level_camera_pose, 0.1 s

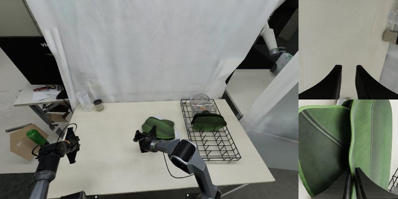R 52 839 475, 26 71 65, 28 -70 66, 7. L -359 676 334, -12 81 57, -16 -58 80, 19. Camera 913, 2 72 70, 100 -3 0
R513710369526571565528430566007 L410669333488581557484442580019

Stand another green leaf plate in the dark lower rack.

R512711369526572565527430567000
